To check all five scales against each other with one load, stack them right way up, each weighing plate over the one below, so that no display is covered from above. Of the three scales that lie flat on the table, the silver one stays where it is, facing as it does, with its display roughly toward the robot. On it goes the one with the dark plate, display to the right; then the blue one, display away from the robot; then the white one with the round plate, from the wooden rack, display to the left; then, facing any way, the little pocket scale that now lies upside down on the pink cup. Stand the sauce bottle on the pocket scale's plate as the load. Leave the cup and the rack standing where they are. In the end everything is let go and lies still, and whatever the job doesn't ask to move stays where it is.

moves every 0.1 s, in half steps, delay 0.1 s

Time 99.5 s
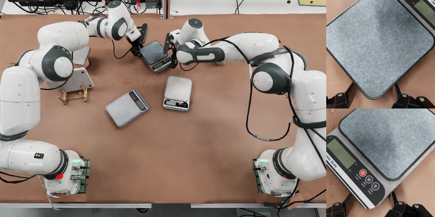C570 R516761419471596505519500598065e605649334 L470759439527596494482499402065e396651344

R484490494502504504500 L518498498500508498500
R472486496504504506500 L532500492500508494500
R462484500504502508500 L548500484498508492500
R450476504506502512500 L564498474496508490500
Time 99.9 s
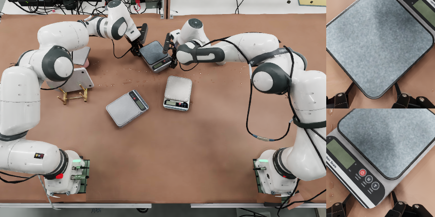C570 R516761420471596506521500598065e605649334 L469759439526596494481499402065e396651344

R436470508508502514500 L582496463496508486500
R432464508510502516500 L586494459494508486500
R426460510510504518500 L592492455494508486500
R428456512510504518500 L592486455494508486500
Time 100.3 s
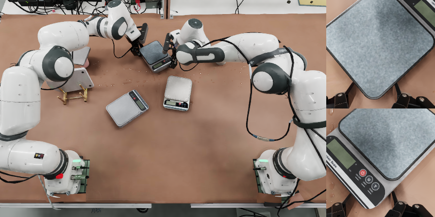C570 R515761419471596506520500598065e605649334 L470758439527596495481500402065e397651344

R430450516510504518500 L592482453494508486500
R430438518510504518500 L592474453494508486500
R430428518512504518500 L592464453494508486500
R430418518512502518500 L590454453492508486500
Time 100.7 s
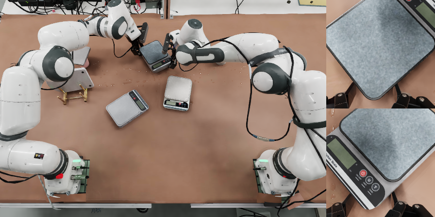C570 R515761419471595506521501598065e605648333 L470757440527596495482500402065e397651344

R430408518512502518500 L590446449492508486500
R432404516510502518500 L590444447492508486500
R432404512510502516500 L590444443492508486500
R432412508508502516500 L592456441490508484500
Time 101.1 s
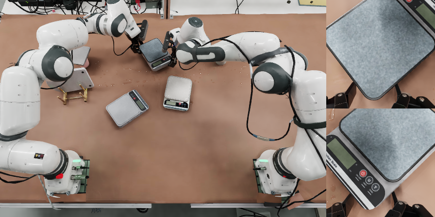C570 R515757420470595507521499598065e605647333 L470753441526596496481501402065e397650344

R434422506508502516500 L592466437490508484500
R434430504508500516500 L592476437490508484500
R434436504508500516500 L592480435490508484500
R434436504508500516500 L592480435490508484500
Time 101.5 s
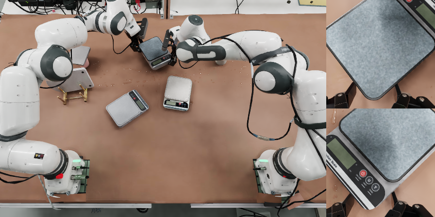C570 R515755420470595507522499598065e606646333 L470751441526596496481501402065e397648343

R434436504508500516500 L592480435490508484500
R434436504508500516500 L592480435490508484500
R434436504508500516500 L592480435490508484500
R436434502508500516500 L594478433490508484500
R438434500508498516500 L594476429490506484500
R444424494508496516500 L599464419490502484500
R450412488508492516500 L603450409490500484500
R450412490508492516500 L601452411490500484500
R458400482508486518500 L611438397492492484500
R454410486508488518500 L607448403492494482500
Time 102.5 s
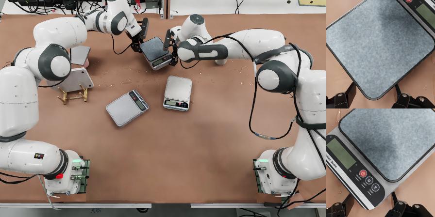C570 R516753419471595506520500598065e607643332 L471749439526597496483501401065e397645342

R462402476508482518500 L613442391492490482500
R452412480508486518500 L607452401492494482500
R460408470508482518500 L613448387494488480500
R450418476508486518500 L607456399494492480500
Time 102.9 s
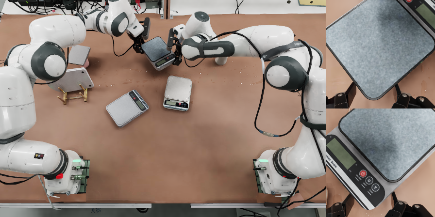C570 R521748416470595504513500599065e612637332 L474744433526597498490501401065e396637339

R458414466506480518500 L615450387494488480500
R448420472506484518500 L607456401494492482500
R448422472506484518500 L609456403496492482500
R456422464506480518500 L617454391498486480500
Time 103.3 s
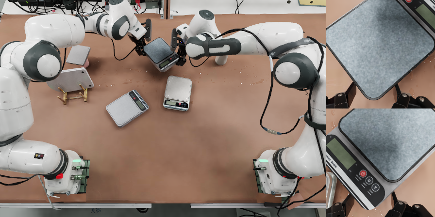C570 R525745413470595502506500600065e616632331 L477740427526596500497501400065e396631335

R450428468506482518500 L613462401498490480500
R458428458504478518500 L621458389498484480500
R446432464504482518500 L611462405498490482500
R446432464504482520500 L611460407498490482500
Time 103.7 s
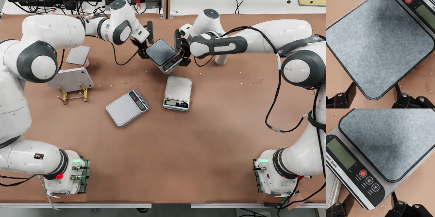C570 R530743410470595499497500600065e619628330 L481739420527596502506501400065e397626332

R452434456504478520500 L617458397500486482500
R444436460504482520500 L611462409500488482500
R452436450502478520500 L619460397502484482500
R440438458502484518500 L609462413502490482500
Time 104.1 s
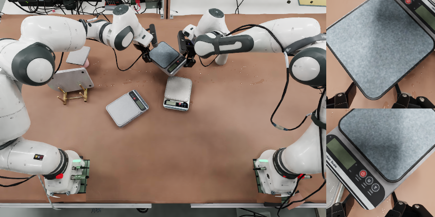C570 R534742407470595496489500599065e623625329 L485737412528596504514500401065e398621328

R438438456502484518500 L607462417502490482500
R442440448502480518500 L613460407504486482500
R450440436500474520500 L621460393504482482500
R444442442500478520500 L615460407504486482500
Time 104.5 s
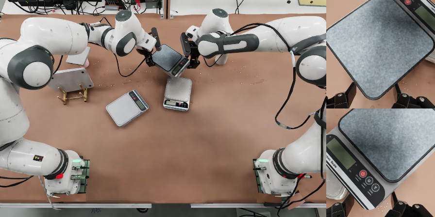C570 R539741404470595494480501598065e627623327 L490736404528596506523500403065e400617323

R440442444500482520500 L611458415506488482500
R440442438500480518500 L613458413506488482500
R444444426500476518500 L619458401506484484500
R438446434500482518500 L611460415506488484500
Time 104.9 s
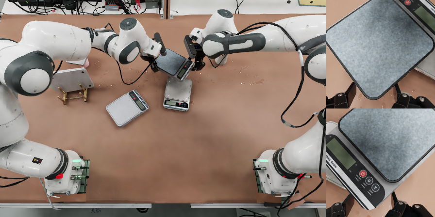C570 R544740399471595490471501596065e630620326 L495735395527596509532499405065e403614318

R434446434500484518500 L607458423508490482500
R436446428500482516500 L609458421508490482500
R441450420500478516500 L615460411508486482500
R441452418498478516500 L615460413508486484500
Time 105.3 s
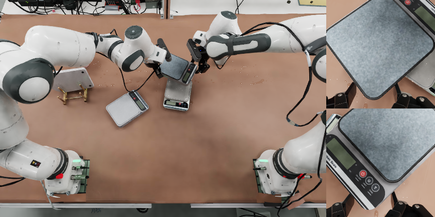C570 R548740394472595487462501593065e633617324 L499735386526596510540499409065e406611313

R443458412498478516500 L619464409510484484500
R441462414498478516500 L617466417510486484500
R437464420498482516500 L610468431512490482500
R433470424498486516500 L606472443512494482500
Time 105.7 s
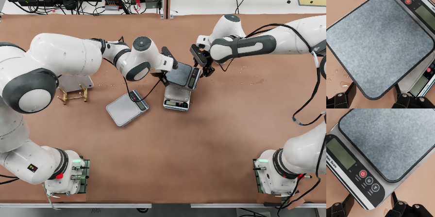C570 R553741387474595484452502588065e636614321 L505736373523596512551498414065e410609307

R430474430498490516500 L600474455512496482500
R426476434498490516500 L596476465512498482500
R424474441498492516500 L592472475512500480500
R422474445498494516500 L590474483514502480500
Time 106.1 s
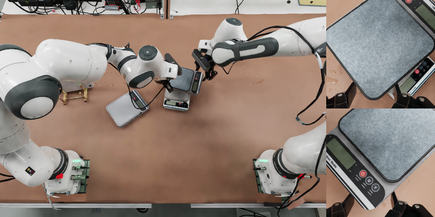C570 R555743383475595482447502585065e637613320 L508738366522597513555498417065e413609304

R422474449498496514500 L588474489514504480500
R422476451498496514500 L588474491514504480500
R424478449496496514500 L590476493514504480500
R424476453496496514500 L588474497514504480500
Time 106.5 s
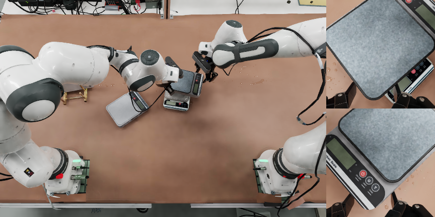C570 R555744381475595482445502584065e637613320 L509739364521597514557499418065e414609303

R424478453496498514500 L588476499512506480500
R424480453496498514500 L588478501512506480500
R424478455496498514500 L586476503512506480500
R424476457498498514500 L586476505512506480500
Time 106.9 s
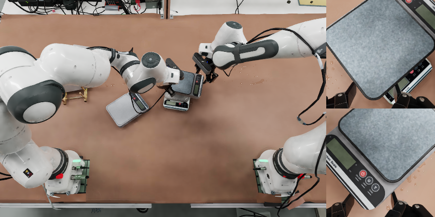C570 R555745380475595481444502583065e637613320 L510740363521597514558499419065e415609303

R422476459498500514500 L586474509512508480500
R422474461498500514500 L584472511512508478500
R422474461496500514500 L584472511512508478500
R422472461496500514500 L584472511512508478500
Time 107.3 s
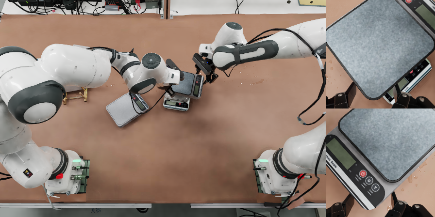C570 R556745380475595481444502583065e637613320 L510740362521597514558499419065e415609302

R422472461496500514500 L584472511512508478500
R422472461496500514500 L584472511512508480500
R422480463496496514500 L586480511512504480500
R422488465496494514500 L586490511512502480500
R422494465496492514500 L588498509512500480500
R422498465496490514500 L588504509512498480500
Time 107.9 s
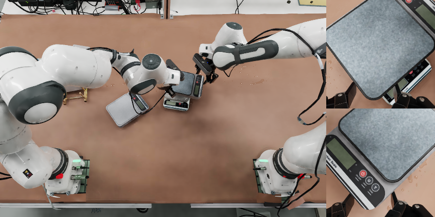C570 R556746380475595481443501582065e637614321 L510741362521597515559499420065e416610302

R420502465496490514500 L588506511512498480500
R418502467496490512500 L586502513512500480500
R418504467496492512500 L584498517512502480500
R418504467496494512500 L582494521512504480500
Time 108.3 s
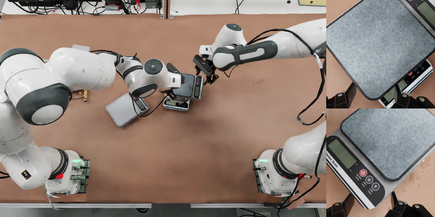C570 R556748380475595480441501581065e637615322 L511746360521597515562499421065e419611303

R418504467496496512500 L580492523512504480500
R418504467496496510500 L580490523512504480500
R426502470496496510500 L574488522510504482500
R432500472496496508500 L568488520510506484500
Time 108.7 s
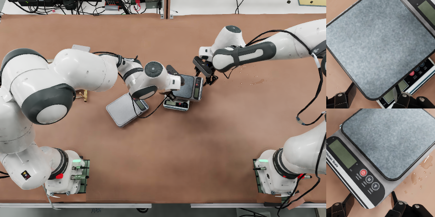C570 R556751380474595480441501581065e637616323 L511749360520597515562499421065e420612303

R446496480498498506500 L554490518508506486500
R458496486498500504500 L540494514506508490500
R460496488 L538494514506508490500
R470496492500502504500 L528496512506510492500
R478496496 L520498510504510494500
R484496498500504502500 L514498508504510496500
R486496498 L512500506504510496500
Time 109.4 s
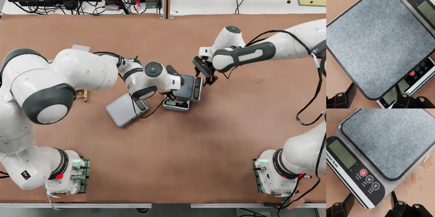C570 R556751380474595481442500581065e637616323 L511749360521597515561500421065e420613303

R492494498 L508500502504510496500
R498494500 L502500500502510496500
R502492504500502500500 L498498496502510496500
R508492506 L492498492502508498500
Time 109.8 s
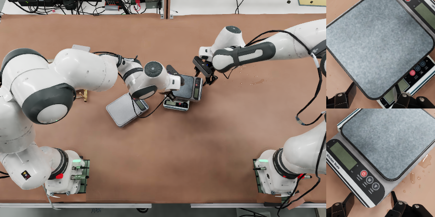C570 R556751381473595481442500581065e637616323 L511749360521597515560500420065e420613303

R510492504 L492498492502508498500
R508494502 L492498492502508498500
R506494498 L494498492502508498500
R504494496 L494496494502508496500
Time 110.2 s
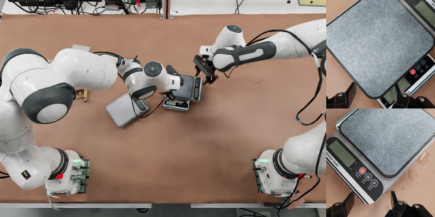C570 R557751382473595482443499582065e638616323 L510749360520597515560500420065e420613304

R504494496 L494496494502506496500
R504494496 L494496494502506496500
R504494496 L494496496502506498500
R502494494 L494494496
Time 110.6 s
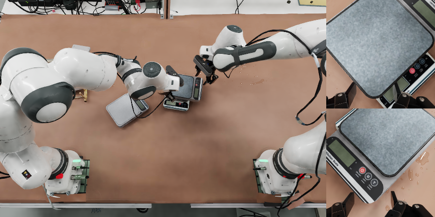C570 R557751382473595482443499582065e638616323 L510750360522596515559499419065e419613304

R502494494 L496492498
R502494496 L498492498
R504494496 L498494498
R504496496 L500496498
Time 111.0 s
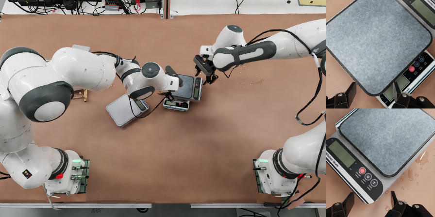C570 R557750382473594481443500582065e638616323 L510749359522596515557499418065e419612304

R504498496
R502500496
hold
hold
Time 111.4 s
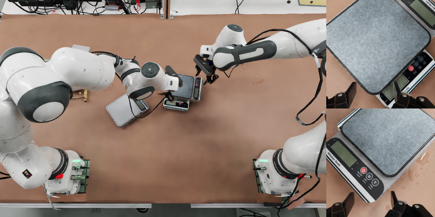C570 R557750382473595481442500582065e637615323 L510748359522596515557499418065e418612304

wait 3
R506498500 L496498498
R508494504 L492496494
R516480508 L484482490
R522466514 L478466484
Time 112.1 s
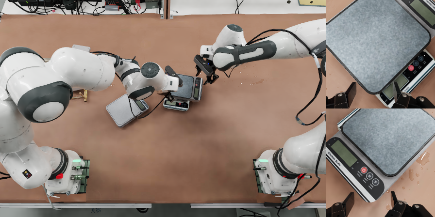C570 R557749382473595481442500582065e637615322 L509749359522596515557500418065e417611303

R516442512500508498500 L472440486500504500500
R506422506502512498500 L466418486498508502500
R464418484504526500500 L430416492492520506500
R430422462506538500500 L398422495484528508500
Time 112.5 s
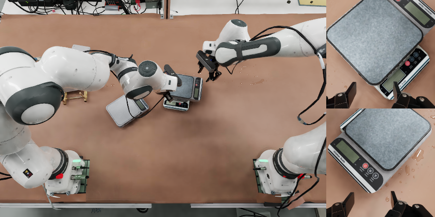C570 R558741384473595483446500584065e636611317 L506740357522596514553500415065e412606301

R396450439506548500500 L362448497478534510500
R374474427510554500500 L338470497476536510500
R361494419508554502500 L330490489476536506500
R357502419506552502500 L332498481478536504500
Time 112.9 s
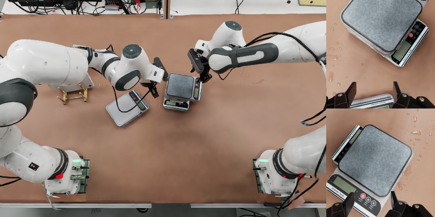C570 R540734374469595493468497595065e630606310 L484734359517598500536494407065e400600296

R361508425504548502500 L338502471486536498500
R364508433504544502500 L342500463492536494500
R364510435502538500500 L344498453500536490500
R358512437500534500500 L342496447506536490500
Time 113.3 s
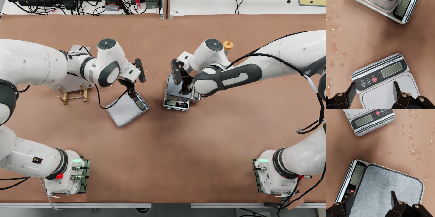C570 R519735359468595500490496599065e618606305 L458737356517598490517487402065e392596290

R352516441498530500500 L342498445512534488500
R346524443496528500500 L342500447518534486500
R354544451494526500500 L356510455520532486500
R366562459492524500500 L370520461520532486500
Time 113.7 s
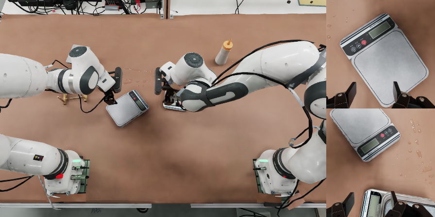C570 R498734347469595504504497600065e607609302 L434740348520597491496491400065e387593279

R396578477494522500500 L404532473518526488500
R420586491496520500500 L434540482514522490500
R446578504498516500500 L470536494510514492500
R462566512500512500500 L494530502506510494500
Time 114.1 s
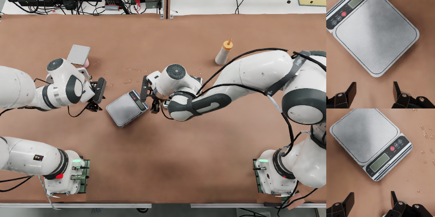C570 R487742341470595504513500599065e598615302 L419745343523597494482498402065e385592274

R472546514500508502500 L508522508504504496500
R478532514500506502500 L514518512
R480522512 L512512512
R480520510 L512510512
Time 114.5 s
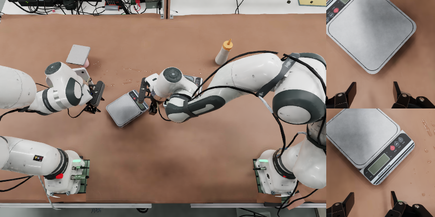C570 R486745341470595504515501599065e595618303 L419747342523597494479499402065e385592275

R482520510 L512508514
R482522508 L512506514
R484522508 L512506512
R486518506 L510506510
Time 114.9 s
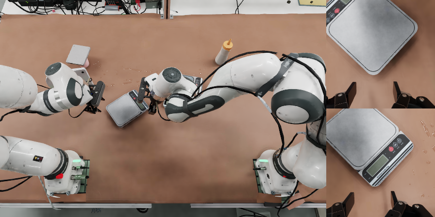C570 R485747342470595505516500599065e594619304 L420748343524597495480500402065e385592277

R490510504 L506504508
R496502500 L502502506
R500496498
R502492498
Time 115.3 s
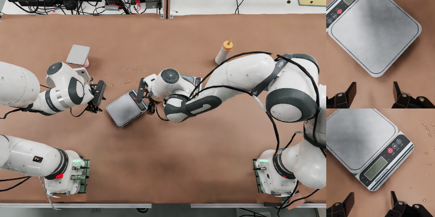C570 R483749343469595505517500599065e593622305 L421748344525597495480500402065e386592279

R504492496
R504494496 L500496498
R506496498 L500496498
R506496498 L500496498
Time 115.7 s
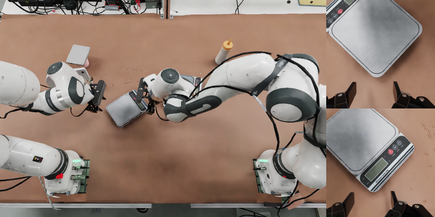C570 R483749343469595505517501599065e593622305 L421748344525597495480500402065e386592279

R508496498 L500496498
R506496498 L500496498
R506496498 L500496498
R506498498 L500496498
R508498498 L500496498
R508500496 L500496498
R508500496 L500496498
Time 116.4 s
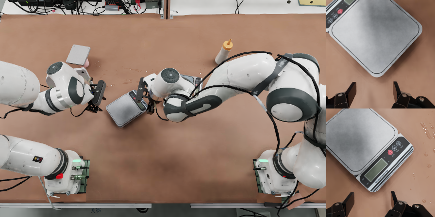C570 R483748343469595505517501599065e593621305 L421748344525597495480500402065e386592279

R506500498 L500496498
R504500498 L500496498
L500496498
L500498498
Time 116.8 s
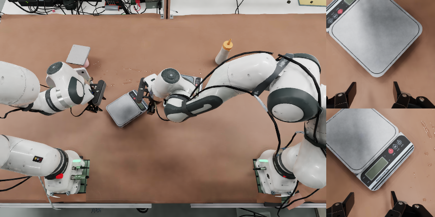C570 R484748343469595505516500599065e593621305 L421748344525597495480500402065e386592279

L498498496
L498498496
L498500496
L498500496
L500500496
hold
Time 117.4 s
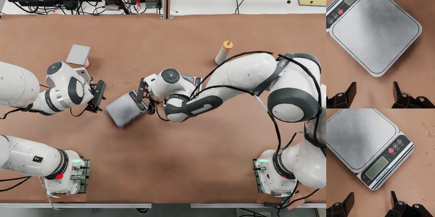C570 R484748343469595505516500599065e593621305 L420748344525597496480501402065e385592278

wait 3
R502512500 L502508496
R502524498502502500500 L504514494
R502536498 L504528494
R498546500 L506540498
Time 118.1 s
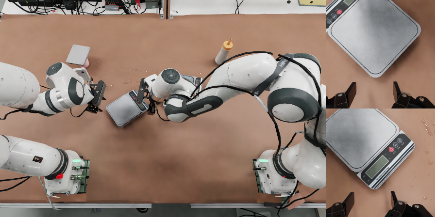C570 R485749342470595505517500599065e593621305 L421748343525597495481500402065e386592279

R488548500 L506546500
R480550502 L508554502
R472546504 L512554504
R466540506 L516552506
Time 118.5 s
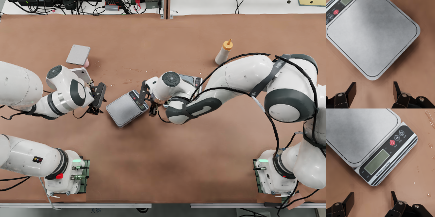C570 R486754341471596505517500599065e592623306 L421751341526596496481501402065e387593281

R464530510 L516544510
R460526512 L518538512
R458524512 L518536512
R460524512 L518534512
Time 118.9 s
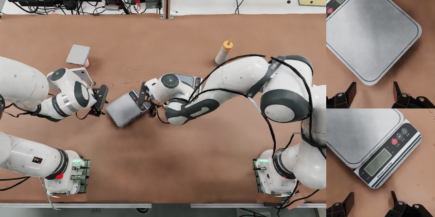C570 R485756341471596505517500599065e590625306 L423754341526597496481501402065e389594285

R460524512 L518532510
R462524512 L518532510
R464524512 L516532510
R466522512 L514530510
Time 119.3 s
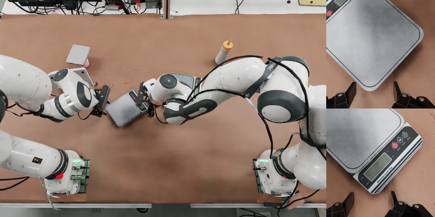C570 R482757342470595505517500598065e589626306 L425755341526597496481501402065e389594286

R468520510 L512530510
R472518510 L510528508
R476518508 L510528508
R478518508 L508528508
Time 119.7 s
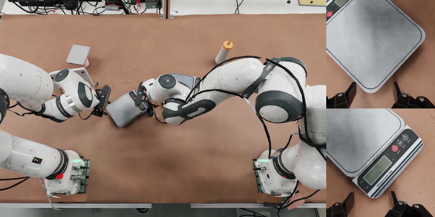C570 R481758342470595505517500598065e588628307 L426755341526597496481501402065e390595287

R478518508 L508528508
R478518508 L508528508
R480516506 L506526506
R484512506 L502524500
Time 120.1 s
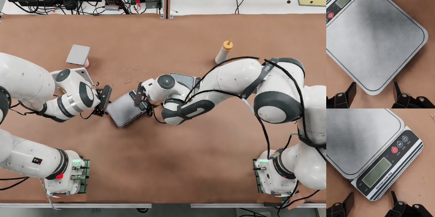C570 R480759343470595505517500598065e587629307 L427756342525597497480502402065e391595289

R490506504 L498518498
R496500504 L496510496
R502496502 L496504496
R504496500 L496498494
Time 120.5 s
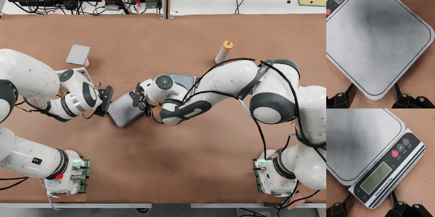C570 R478760343470595506517500598065e586631307 L427759342524597496480501402065e392596293

R504496498 L496496496
R504496498 L496496496
R504496498 L496496496
R504496498 L496496496
R504496498 L496496496
R504496498 L496496496
R504496498 L498496496
R504496498 L500494498
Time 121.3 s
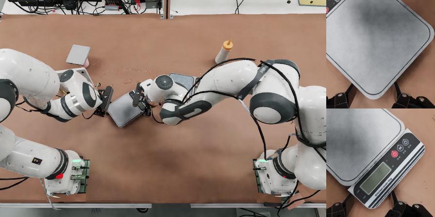C570 R478760343470595506517500598065e586631307 L427759342524597495480500402065e392597293

R504496498 L500494498
R504496498 L500494498
R504496498 L500494498
R504496498 L502494500
R504498498 L502494500
R504500498 L500494500
R504502498 L500494500
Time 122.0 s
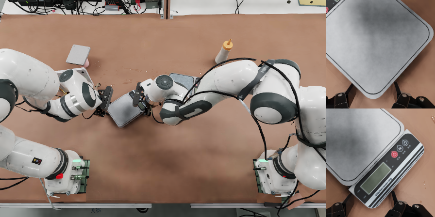C570 R478760343469595506517499599065e586630307 L427759342525597495480500402065e392596293

R504502500
hold
hold
hold
